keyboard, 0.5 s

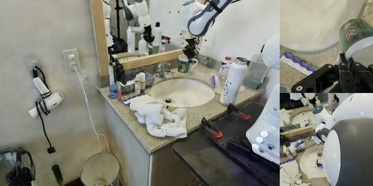R 323 365 998, 23 95 20, -45 -8 89, 7. Camera 505, 0 52 85, 100 -1 0

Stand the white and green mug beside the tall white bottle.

> d3 r5 s58 e8 x6
